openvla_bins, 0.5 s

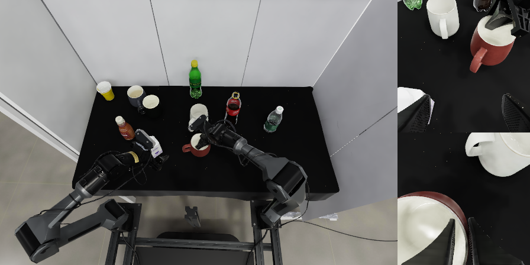R 27 16 959, -22 6 97, 70 -69 20, 11. L -152 73 830, 49 -12 86, 73 59 -33, 67. Camera 977, -2 -47 -88

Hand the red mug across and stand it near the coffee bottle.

100 148 114 122 112 86 0 140 141 114 124 134 150 176
